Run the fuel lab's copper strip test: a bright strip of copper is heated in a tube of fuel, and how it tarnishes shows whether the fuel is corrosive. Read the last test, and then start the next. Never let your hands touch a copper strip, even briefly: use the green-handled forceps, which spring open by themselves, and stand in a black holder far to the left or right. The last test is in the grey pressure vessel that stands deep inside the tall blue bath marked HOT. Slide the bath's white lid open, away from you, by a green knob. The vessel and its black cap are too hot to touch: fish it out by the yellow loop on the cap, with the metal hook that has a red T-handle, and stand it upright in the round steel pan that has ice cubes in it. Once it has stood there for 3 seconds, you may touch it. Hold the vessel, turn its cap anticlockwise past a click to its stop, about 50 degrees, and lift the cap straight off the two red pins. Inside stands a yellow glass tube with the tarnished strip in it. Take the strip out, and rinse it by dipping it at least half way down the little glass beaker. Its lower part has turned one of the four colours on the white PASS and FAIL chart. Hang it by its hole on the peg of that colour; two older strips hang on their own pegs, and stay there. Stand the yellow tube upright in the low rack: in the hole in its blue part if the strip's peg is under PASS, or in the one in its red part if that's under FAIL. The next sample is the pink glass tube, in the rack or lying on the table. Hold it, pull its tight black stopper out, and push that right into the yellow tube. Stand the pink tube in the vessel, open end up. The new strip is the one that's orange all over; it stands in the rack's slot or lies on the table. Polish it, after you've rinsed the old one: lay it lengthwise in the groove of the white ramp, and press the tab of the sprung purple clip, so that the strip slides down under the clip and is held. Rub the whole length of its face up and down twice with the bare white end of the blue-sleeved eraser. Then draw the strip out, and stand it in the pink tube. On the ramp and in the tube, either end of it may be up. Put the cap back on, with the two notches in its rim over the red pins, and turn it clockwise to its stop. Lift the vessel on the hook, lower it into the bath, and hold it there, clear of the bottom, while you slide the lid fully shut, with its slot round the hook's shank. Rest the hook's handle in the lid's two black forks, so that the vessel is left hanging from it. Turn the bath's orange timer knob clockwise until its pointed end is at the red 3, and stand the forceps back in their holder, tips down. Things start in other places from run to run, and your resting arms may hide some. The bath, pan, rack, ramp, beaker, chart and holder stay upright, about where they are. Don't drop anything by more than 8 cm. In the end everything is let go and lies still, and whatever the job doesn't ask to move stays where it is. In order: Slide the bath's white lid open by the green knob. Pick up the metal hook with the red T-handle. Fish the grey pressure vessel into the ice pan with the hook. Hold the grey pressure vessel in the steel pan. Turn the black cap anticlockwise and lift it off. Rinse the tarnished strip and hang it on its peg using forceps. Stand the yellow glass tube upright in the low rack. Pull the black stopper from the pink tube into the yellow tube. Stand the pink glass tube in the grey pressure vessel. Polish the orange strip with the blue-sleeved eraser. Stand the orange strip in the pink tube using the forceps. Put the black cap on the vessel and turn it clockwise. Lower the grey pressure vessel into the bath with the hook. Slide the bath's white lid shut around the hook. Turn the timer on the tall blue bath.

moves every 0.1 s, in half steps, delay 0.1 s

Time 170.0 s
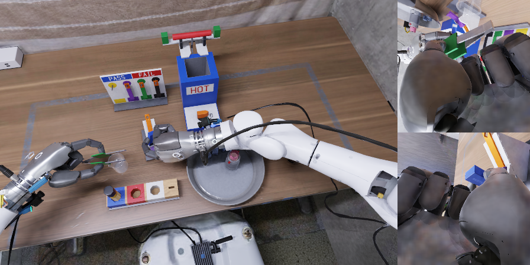C563 R466671331439555557579533552017e595614275 L437657310577562514496483598023e397612195

R503492476
R500490492
R497488503
R497488505
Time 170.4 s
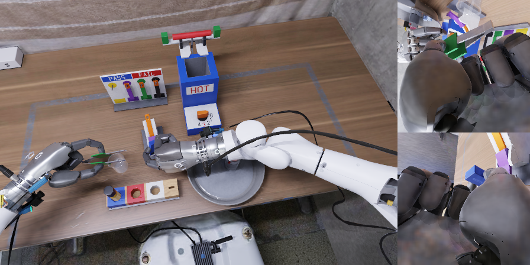C563 R467671325439555557579534552017e599614272 L437657310577562514496483598023e397612195

R497488505
R497488505
R497490503
R499492504
R499494504
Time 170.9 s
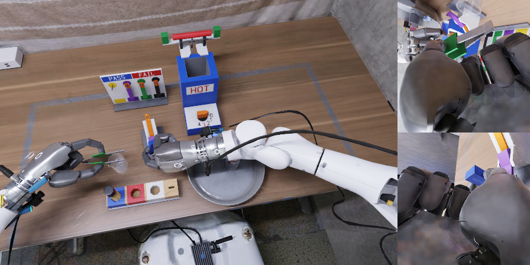C563 R467670325438555557578534552017e599614272 L437657310577562514496483598023e397612195

R499496504
hold
hold
hold
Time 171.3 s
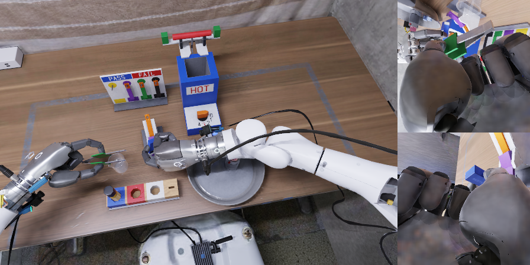C563 R467670326438554557578534552017e598614272 L437657310577562514496483598023e397612196

hold
R498508500 L502488511505502507500
R496516499 L503476523507506514500
R498522498 L510462555516516528500
R502526492 L516462579524522542500
R502528490 L518460594531526548500
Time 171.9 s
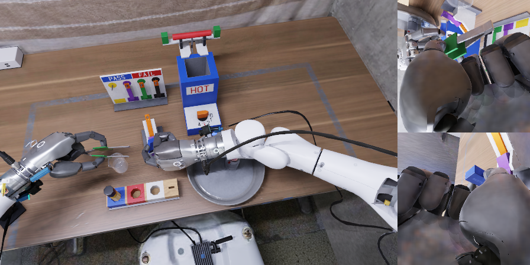C563 R467672327439554558578534552017e597615272 L439654319565575513509475596023e396610204

R502530490 L516464594534530552500
R500520492 L517468592534530552500
R499512494 L517466590534530550500
R499510494 L520472586532530552500
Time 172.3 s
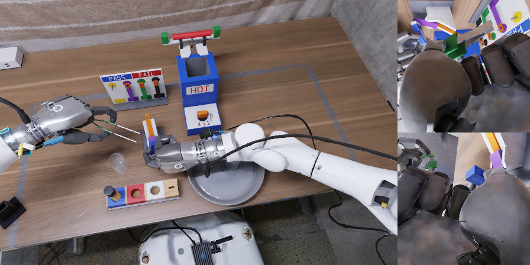C563 R467674326438554558578534552017e597616272 L441652333539590520537465586023e398608221

R501510494 L523474585532530552500
R501508494 L526476586534532552500
R501508494 L528480586532532552500
R501508494 L532488589528530549500
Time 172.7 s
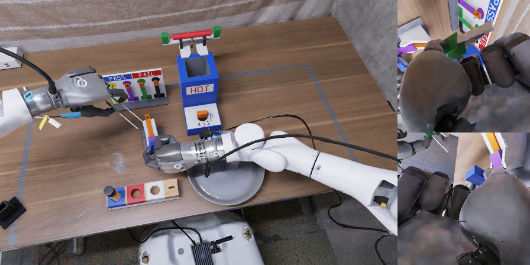C563 R467674326438554558578534552017e597616272 L444650350507593535567469567023e401602239

R501508494 L533494591527528545500e530448578
R501506494 L531506564519520533500e523464554
R501504496 L523518536511514523500
R500504498 L512520511504508511500
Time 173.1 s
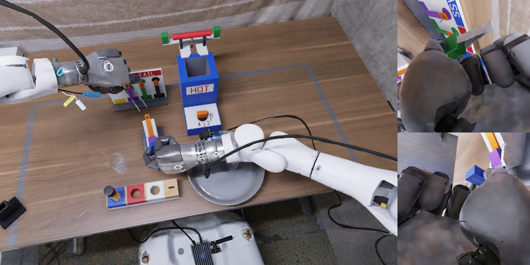C563 R467675326438554557578534552017e596616272 L449650365489586551584481551023e406595251

L508508502
hold
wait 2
L502506492502500498500
L501510484505502497500
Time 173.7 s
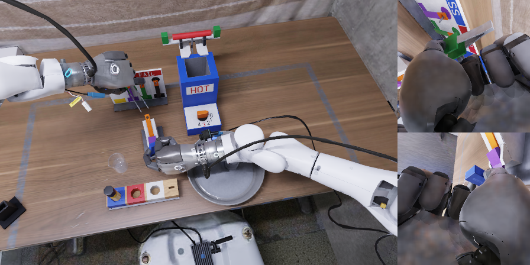C563 R467676326438554557578534552017e596616272 L450652365488584552585482549023e407595252

L504514480
L503512484
L510504494500502502500
L515500499
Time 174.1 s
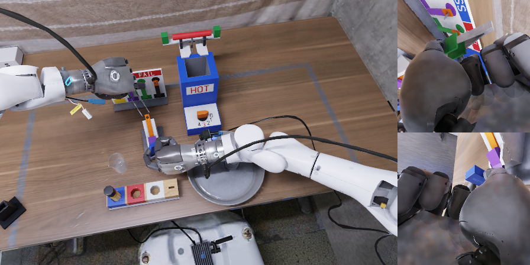C563 R467676326438554557578534552017e596616272 L450654363489584553586481548023e406596250

L524500503497516512500
L532500503496530520500
L534498501493532521500
L529502498493530523500
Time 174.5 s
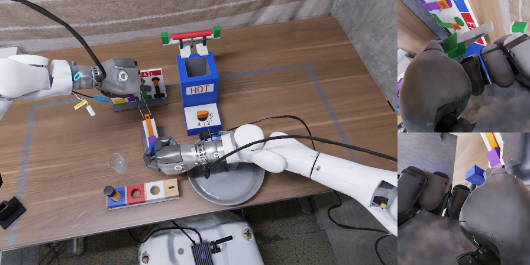C563 R467676326438554557578534552017e596616272 L455654363488584553593490536023e409592255

L515504497497518514500
L506500499499506504500
L498502500500500502484
L498500500500500500484
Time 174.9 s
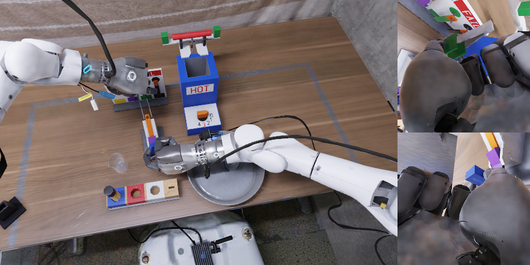C563 R467676326438554557578534552017e596616272 L458655363487584553596498526018e412587261

L500500500500500500492
L500500500500500500492
L500502500500500500492
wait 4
L499496506
L495490513
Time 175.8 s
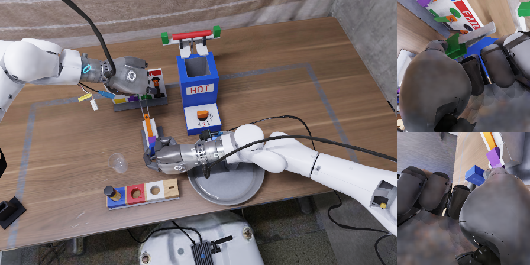C563 R467676326438554557578534552017e596616272 L458655363488584553596498526018e413586261

L493482523
L492476529
L493476525
L494476519
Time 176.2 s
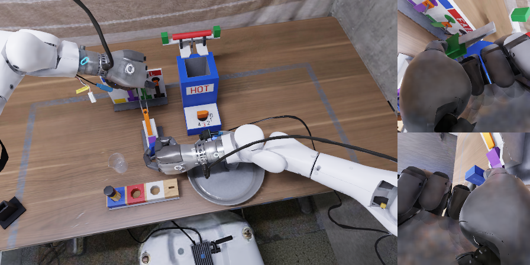C563 R467676326438554557578534552017e596616272 L456652367488584553597498526018e415583264

R500492500 L498476510
R500484500 L501474504
R514456503499502504500 L504476501
R527432506496506507500 L503474503
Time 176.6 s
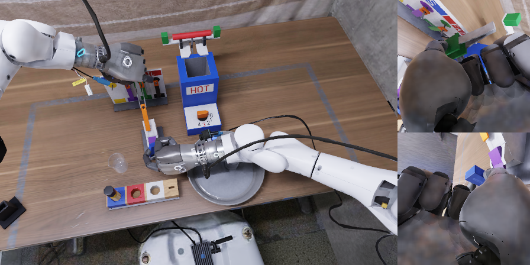C563 R467674325438554557578535552017e598615271 L456648368487584553596498526018e416581266

R568422509490516516500 L509472496502502500490
R600418510484524527500 L517470489504504501490
R625432507478532534500 L526470483506506501490e473494484
R629440499476538536500 L529476478506508501490e471496481
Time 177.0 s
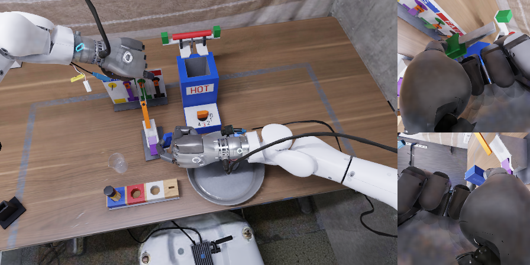C563 R485658327438551560577554534017e613609263 L459643366488583555597498525018e413580264

R627452491473540539500 L548472459513516505490
R623456488471540541500 L576462441521522505490
R622462486471540541500 L596460427528530502490
R620462483471540541500 L596464425533534501490
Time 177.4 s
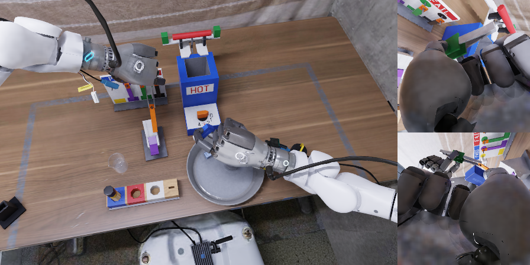C563 R510648327443546568562579499017e626600250 L471636357493574566599499512018e406583256

R619468479470538543500 L593470422535536499490
R622470477470538543500 L593474422537536498490
R624472478471538539500 L596476418540536494490
R624472476472536537500 L598478417541538490490
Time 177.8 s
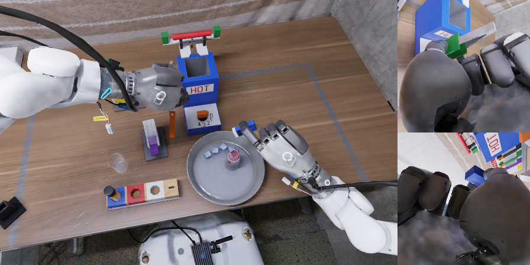C563 R537642325450545574530589466017e632592243 L488630344511553584599498487018e399589246

R591484479480530524500 L596484415539538488490
R543490481488518508500 L559496443520522492490e488512471
R512490490496506501500 L524506473503508497490e494500490
R500486498e500486490
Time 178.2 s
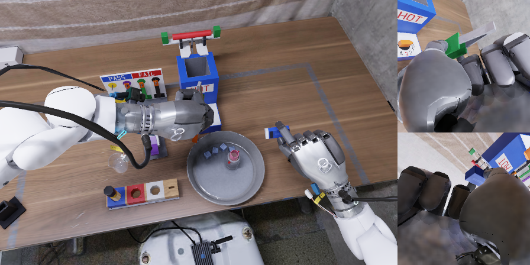C563 R549642322457548577515587453017e634586240 L500629333528538588596497471018e396592239

R497488503
R497490503
R499494504
R499496504
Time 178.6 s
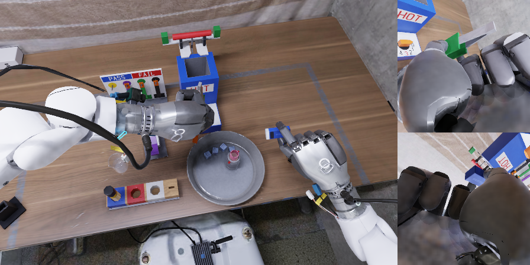C563 R549641322457548576515587454017e634585239 L500628333528538588596497471018e395592239

R499496504
hold
hold
hold
hold
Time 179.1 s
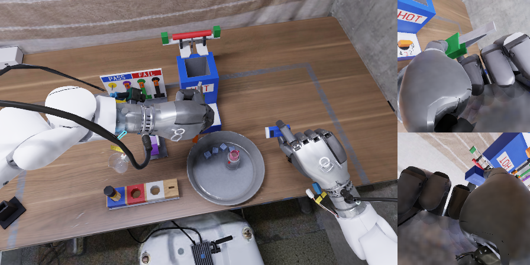C563 R549640322457548577515588454017e634585239 L500628333528538588596497471018e395592239

hold
L513496488502504498490
L525494477507506495490
L556492451519520488490
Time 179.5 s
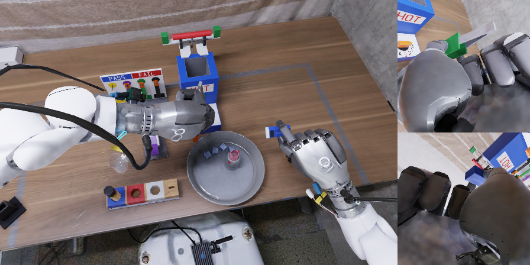C563 R549640322457548577515587454017e634585239 L502627332530535589595497469018e396593238

L576494431528530484490
L588502417531536480490
L588508415531536480490
L563522438519524486490
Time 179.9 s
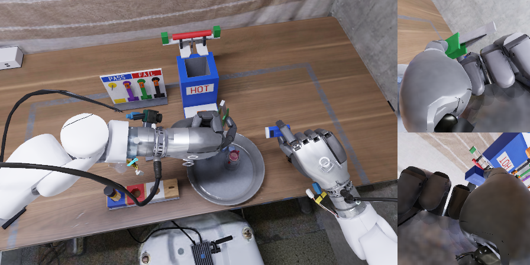C563 R549640322457548577515587454017e634585239 L517625319553508584585496447018e397599234

L539530461508512492490
L516522485503504497490
L508510492
hold
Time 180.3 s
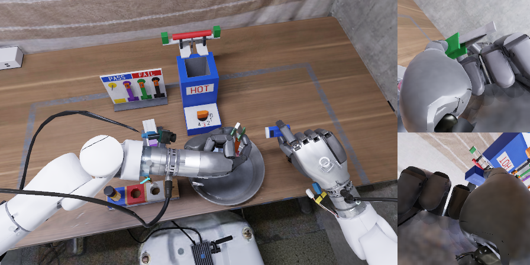C563 R549640322457548577515587454017e634585239 L522629315557503582582496443018e399604232

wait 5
L505508497
L507514495
L505516497
L500514500
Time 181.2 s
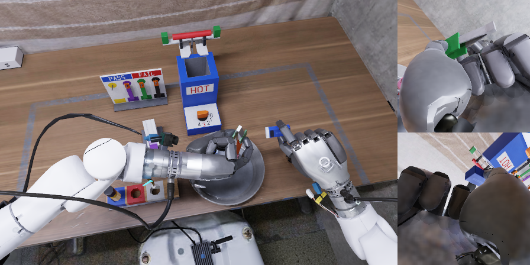C563 R549640322457548577515587454017e634585239 L523630314558503582582496443018e399605232

L497512503
L495512503
L498512502
L500514500
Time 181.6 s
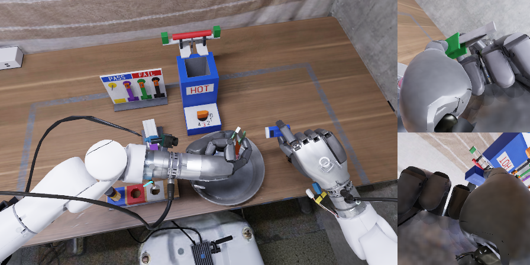C563 R549640322457548577515587454017e634585239 L523633314557503582582496443018e400606232

L500514498
L500514498
L500510500
L500504500e499494506
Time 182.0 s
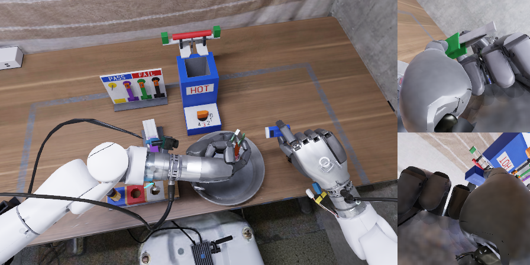C563 R549640322457548577515587454017e634585239 L523635314557503582582496443018e400607232

Le497492505
hold
hold
hold
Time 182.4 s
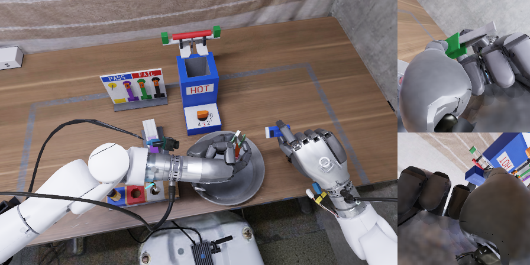C563 R549640322457548577515587454017e634585239 L523635314558503582582495443018e400607232

L498512502
L497524503
L498548502
L500562500
L500558498
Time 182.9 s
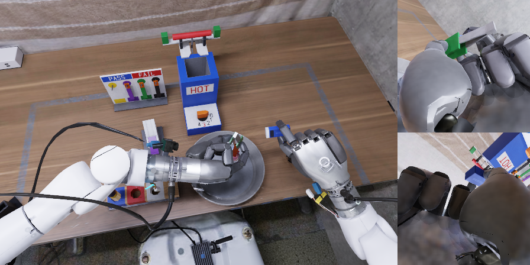C563 R549640322457548577515587454017e634585238 L522642315557502582582496443018e401608232

L498544498
R497500514498502502500e501522466 L500522498498502500514
R494502529497506503500e500542451 L500510498498502500510
R497510569492522507500 L502502498500500500507
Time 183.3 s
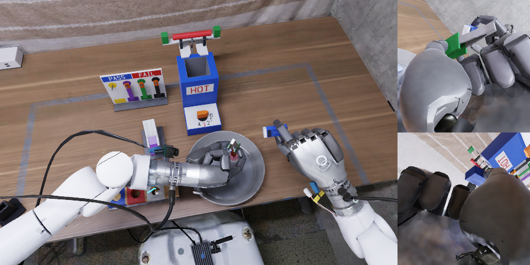C563 R548641324457549576514587452017e633591235 L522647315558503582582495442024e403611231

R492522601488532510500
R486536620479544520500e432652481 L501492496
R481548623472550525500e404656508 L499486494e489484504
R479554614463548531500 L480466500498498498500e478472497
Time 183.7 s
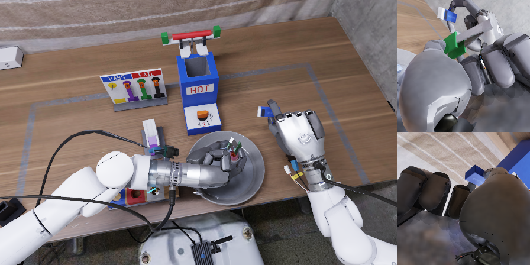C563 R547650345475558577492578439017e623612231 L522646314557504582582495443024e402609231

R479554606460542532500 L462452506498496498500
R481552598458534534500 L420468519497486493500
R482554594454530535500 L387488529494480489500
R488554592452522534500 L365512520491474486500
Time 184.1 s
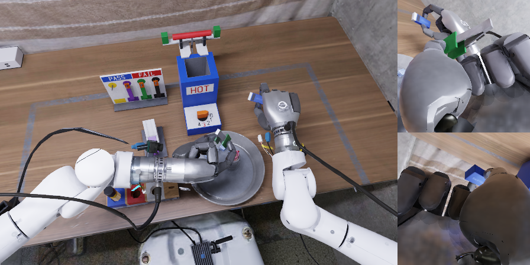C563 R545663362479575563462553424017e608628239 L511640316553503585585490448024e397604227

R489556590451516536500e437510574 L361518507489470485500
R503562572454510533500e455502556 L362520495486466487500
R513570554459506530500 L363518489486466489500
R520548519471504518500 L368516484486464489500
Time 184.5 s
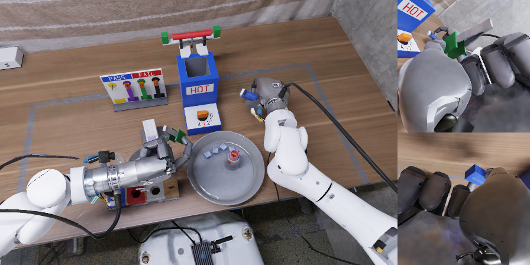C563 R543681376461587532447507416017e598630251 L480642318531506595593475471024e389596212

R520520492485502511500 L369518482486462489500
R509518488495500505500 L372518476484460490500
R506534493 L371520474481458492500
R500536500 L373520470483458494500
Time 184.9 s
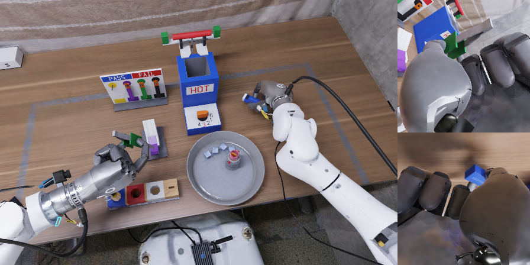C563 R546686375458587527446500416017e597629252 L453644316503515599594467502024e385588200

R498532500 L376520469482460498500
R498520500 L358514467482454500500e521470396
R496512499 L320512463477444503500e525468374
R496506499500500502524 L289514454474436507500e534484346
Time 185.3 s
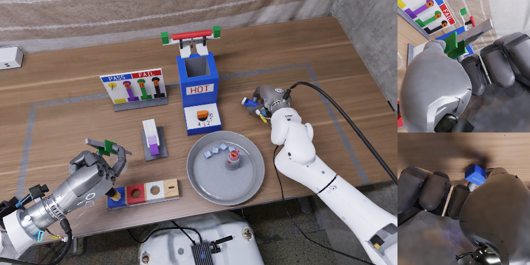C563 R546690375458587526446499416017e596630251 L442648313490521597593466517024e386585190

R496502499500500502524 L254512446472428508500e541490329
R498500500500500500513 L217512436468422516500e546486324
L189514426467420519500e547480330
L175514413468424526500e543472348
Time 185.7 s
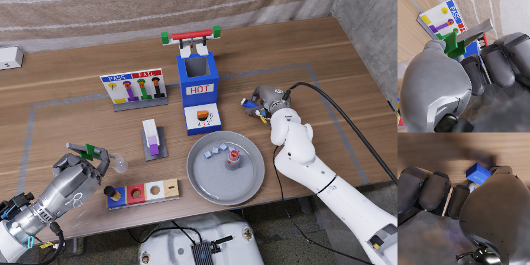C563 R546691375458587526446499416035e596630251 L425651311470530590586469539024e390586176

L187512405469432528500e537468375
L226510404476446525500e530470408
L300506422486464519500
L381510435491482512500
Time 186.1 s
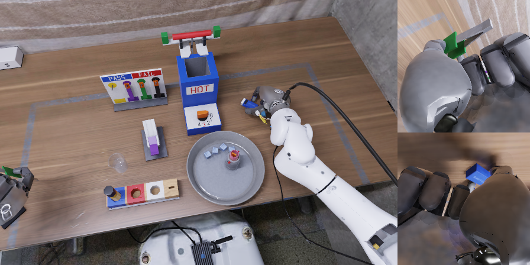C563 R546691374458587526446499416035e596630251 L377654295437536569570489570024e396584159

L409514431494488511500
L439514444494490507500
L462510459497494503500
L485502482
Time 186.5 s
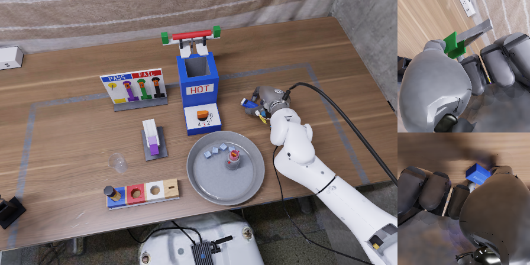C563 R545691374458587526446499416035e596630251 L365656285431535564566495575024e398582154

L492502492
hold
hold
R502492500 L506502493496496507500
R502484498 L513504488495494513500
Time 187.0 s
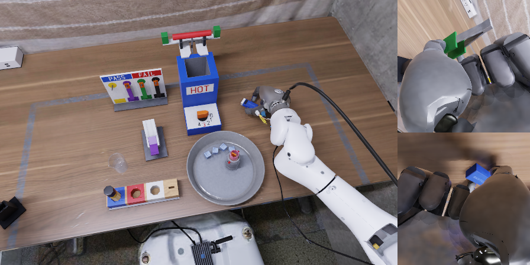C563 R545691374458587526446498416035e597630251 L363657283429534562565497576024e399582153

R509460496 L516506493496498507500
R516440493 L508510500
R531410480503494503500 L498512502
R538392467505488507500 L496512501
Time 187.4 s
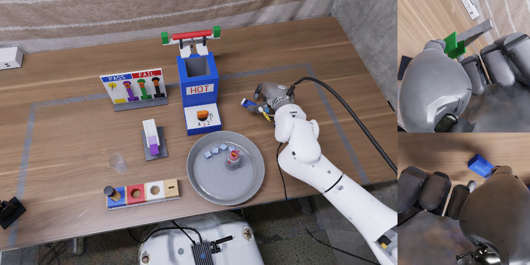C563 R547683373457587525447498416035e601628250 L364658282427532561564500577024e399581152

R559396445507484508527 L498510502
R571408429508480510527 L500510502
R584432414508478510515 L502510502
R592444407508478508500 L502512500
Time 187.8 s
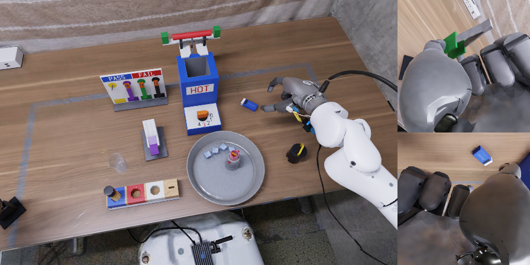C563 R557663359445581520461497408061e618618233 L364660282427532561564500577024e399582153

R597468400508478510500 L500508500
R600484397508478510500
R601518395504482509500
R594536398504484509500
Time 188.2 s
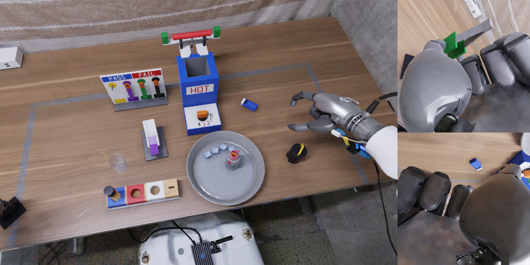C563 R571659338435575514478500402061e625611210 L364661282427533560564500577024e398583153

R564566420502486509500
R543586444501490506500e501494488
R517572471499492504500e502502509
R503554484
